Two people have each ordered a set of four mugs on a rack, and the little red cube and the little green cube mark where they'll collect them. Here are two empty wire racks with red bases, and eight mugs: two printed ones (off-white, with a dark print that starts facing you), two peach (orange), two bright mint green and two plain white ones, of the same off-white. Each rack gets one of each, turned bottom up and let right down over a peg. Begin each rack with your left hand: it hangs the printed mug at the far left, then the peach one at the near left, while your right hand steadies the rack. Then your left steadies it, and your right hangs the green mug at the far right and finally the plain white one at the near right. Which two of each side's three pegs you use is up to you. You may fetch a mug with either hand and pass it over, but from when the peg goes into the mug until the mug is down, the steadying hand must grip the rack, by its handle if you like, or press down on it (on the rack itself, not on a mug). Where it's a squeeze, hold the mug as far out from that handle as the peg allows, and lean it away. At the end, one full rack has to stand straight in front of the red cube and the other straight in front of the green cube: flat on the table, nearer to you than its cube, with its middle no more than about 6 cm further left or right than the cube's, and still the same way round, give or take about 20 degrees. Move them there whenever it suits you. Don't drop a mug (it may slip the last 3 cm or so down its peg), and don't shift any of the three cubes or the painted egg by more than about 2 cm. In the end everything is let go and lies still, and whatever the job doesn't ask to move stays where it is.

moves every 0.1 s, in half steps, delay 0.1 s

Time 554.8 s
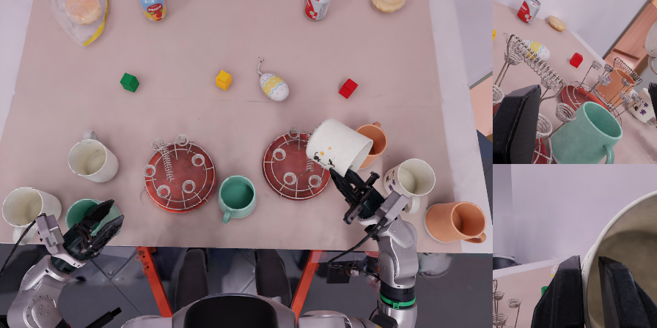C575 R540644286430467563568498574009e574676212 L441661268567495574559443443054e425676196

R438466477512476518491 L514494500508508491500
R436470473509474518491 L516496499507510490500
R431470469507472522491 L518494498508510488500
R441472469506474519491 L517496500507508490500
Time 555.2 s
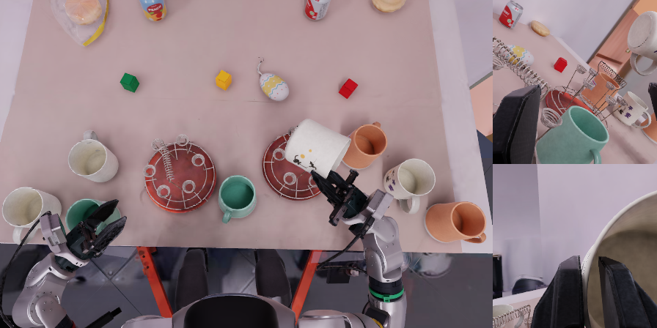C575 R530641283427457553557504582009e571679216 L443661267570488570552441438054e426677197

R440474471502474521491 L517494500507510490500
R435476474499472526491 L521492498508514488500
R423474471497466532491 L521492498510514485500
R424478476492468533491 L522494496510514485500
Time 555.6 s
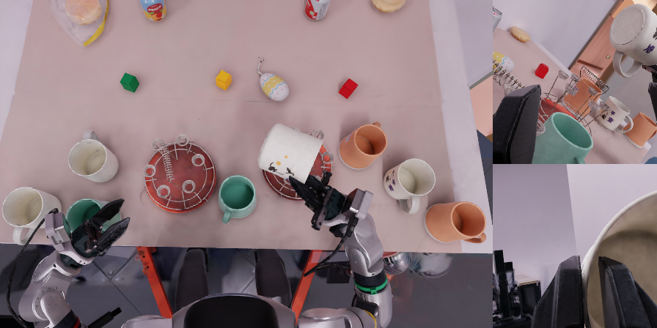C575 R521638280426448544545511589009e568683220 L445660267573481566545441433054e426679199

R423482481487470532491 L522494496510514485500
R422484482486470531491 L521492495509514487500
R418488482482470529491 L521492495509514487500
R413488481482470526491 L521492495510514485500
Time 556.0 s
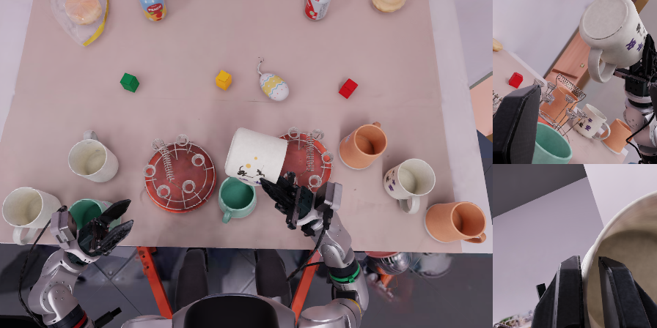C575 R507636279432436537523530593009e558689226 L449658266576470558533441427054e428682201

R438490481491478516491 L517496497507510490500
R437490478492480512491 L515496496506510492500
R429492480489480512491 L515494496507510493500
R422486472490478515491 L517494497508510491500
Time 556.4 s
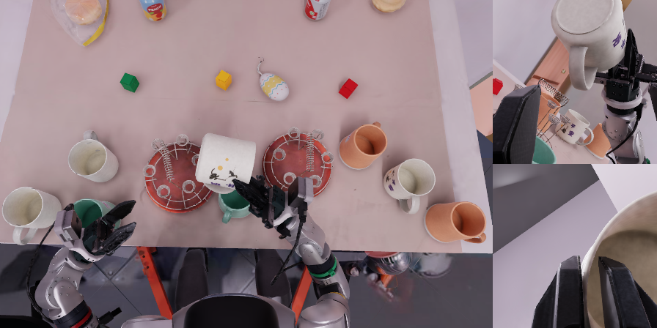C575 R495637278435434537508542590009e549693230 L451658265576463553525441423054e429683202

R430488471494480508491 L514496497508508491500
R443488470497484505491 L514496497506508492500
R454484468501486506491 L511496498503506495500
R461484468502488504491 L511496498505506496500
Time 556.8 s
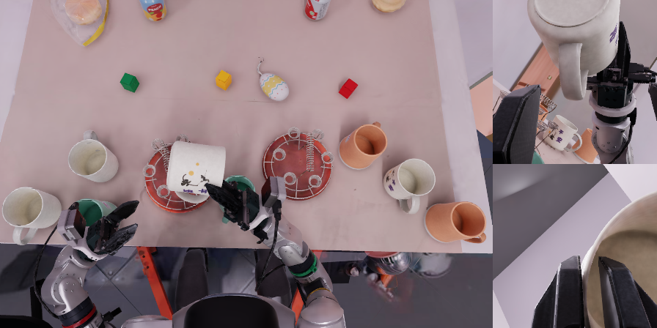C575 R484637276434434536498550587009e541694231 L452657265576458549520443420054e430685203

R468482473504490505491 L509494497505506496500
R474482475504490505491 L511494498505506496500
R477482474504490505491 L510496500
R479482474505492506491 L508496498504504498500
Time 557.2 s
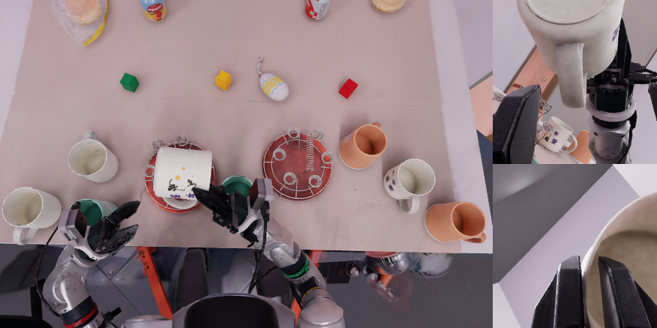C575 R479638275433435536494552585009e538695231 L452657265576456547517443420054e430685203

R479480474505492506491 L508496498
R481478475505492506491 L508496498504504498500
R486478478507494505491 L508498498
R490478479508494506491 L507498497
